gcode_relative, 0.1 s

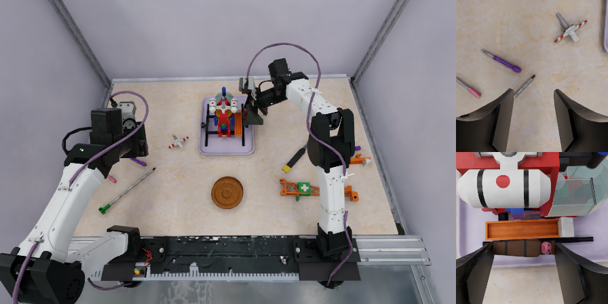R 470 -65 109, 4 83 -56, 100 -4 1, 73. L 289 288 186, 71 2 -71, 2 -100 -1, 49. Camera -114 -18 855, 49 2 -87, 0 -100 -2

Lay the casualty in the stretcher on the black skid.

T1 G91 G1 X0.3 Y1.0 Z-2.8 A-0.1 B0.1 C-0.2 S31.9
